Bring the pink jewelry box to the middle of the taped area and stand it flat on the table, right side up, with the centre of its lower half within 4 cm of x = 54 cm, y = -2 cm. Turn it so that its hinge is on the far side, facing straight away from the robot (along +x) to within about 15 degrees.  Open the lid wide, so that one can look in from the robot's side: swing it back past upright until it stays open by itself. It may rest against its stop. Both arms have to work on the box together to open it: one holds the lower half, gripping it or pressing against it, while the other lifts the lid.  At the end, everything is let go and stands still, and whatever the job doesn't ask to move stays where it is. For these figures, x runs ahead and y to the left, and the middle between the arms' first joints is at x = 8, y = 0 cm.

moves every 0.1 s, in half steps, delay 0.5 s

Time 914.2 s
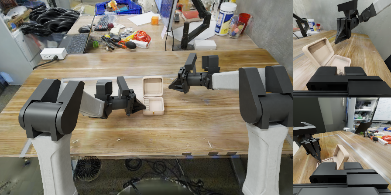C546 R523637398411532531534505594000 L495649375592525529532493405000

R508466490505496497500 L476428511516504504500
R501466496506496498500 L486436508515504500500
R499470498506498498500 L489438507515502500500
R499472498 L491438511515502500500
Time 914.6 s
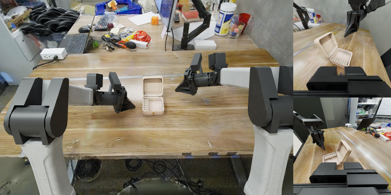C546 R530638390413541527532507594000 L481646375588538528534489407000

R499474496 L491436513516502498500
R499474498 L490434515516502500500
R499478498 L492440517516502498500
R498484501 L497456511512502499500
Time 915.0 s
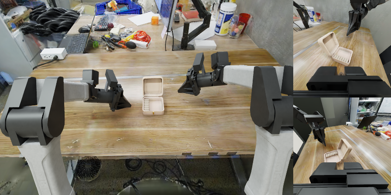C546 R531637389413542526531507595000 L479645375588540527533490406000

R498494501 L502484499
L504504493
R500504500 L504510491495502497500
L504510493
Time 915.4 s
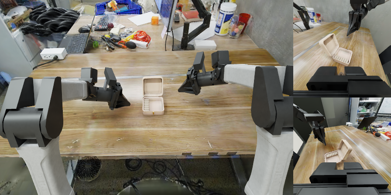C546 R531635389413542526531506595000 L478641376587539528533493406000

L503508497
L501510498
L501510498
L501510498
